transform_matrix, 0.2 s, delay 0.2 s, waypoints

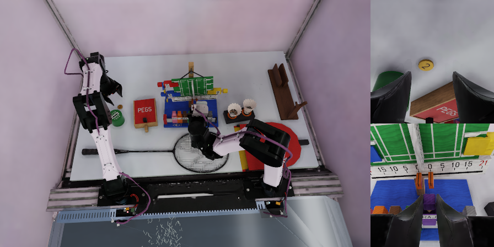R 337 -22 131, 100 -4 -5, -4 -100 -1, 16. L 469 375 45, 8 3 -100, 78 -62 4, 55. Camera -184 38 978, 47 -1 -88, -4 -100 -2
right matrix: 0.047 -0.042 0.998 0.337 -0.016 -0.999 -0.041 -0.022 0.999 -0.014 -0.048 0.131; gripper: 0.016
left matrix: 0.617 0.783 0.079 0.469 0.783 -0.621 0.031 0.375 0.073 0.042 -0.996 0.045; gripper: 0.055

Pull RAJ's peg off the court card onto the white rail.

right matrix: 0.034 -0.038 0.999 0.337 -0.008 -0.999 -0.038 -0.021 0.999 -0.007 -0.034 0.131; gripper: 0.000
left matrix: 0.628 0.776 0.056 0.464 0.777 -0.629 0.015 0.371 0.047 0.034 -0.998 0.032; gripper: 0.056
